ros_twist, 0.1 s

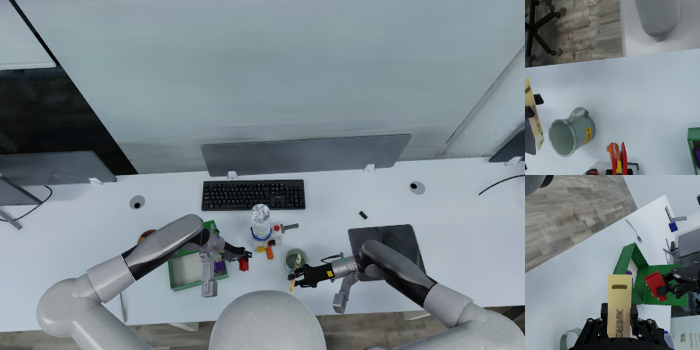R 274 -96 163, -11 93 -36, 48 37 80, 26. L 353 74 165, -9 -50 -86, 0 86 -50, 16. Camera 55 -5 1252, 50 0 -87, -4 -100 -2

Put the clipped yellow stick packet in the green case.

right_twist: {linear: {x: -0.022, y: 0.010, z: -0.053}, angular: {x: -0.23, y: -0.66, z: 0.04}}
right_gripper: {position: 0.001}
left_twist: {linear: {x: 0.000, y: 0.000, z: 0.000}, angular: {x: 0.00, y: 0.00, z: 0.00}}
left_gripper: {position: 0.000}
